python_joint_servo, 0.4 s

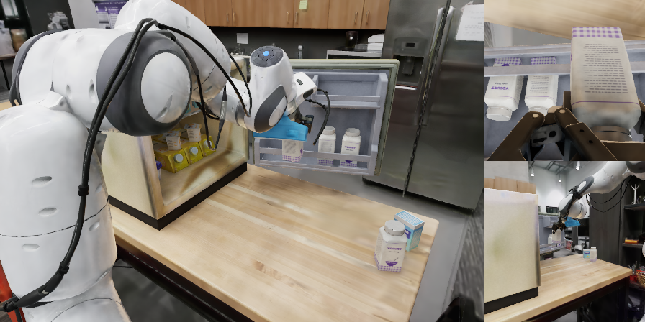R joints -23 4 21 -118 11 163 -17, 713 -25 271, 65 5 -76, -9 100 -1, 56. Camera -130 -322 622, 78 44 -44, 47 -88 -4
arm.servo_j([-0.404, 0.070, 0.372, -2.053, 0.195, 2.843, -0.296])
arm.gripper.move(0.056)

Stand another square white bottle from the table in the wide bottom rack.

arm.servo_j([-0.408, 0.155, 0.403, -1.928, 0.247, 2.793, -0.409])
arm.gripper.move(0.016)
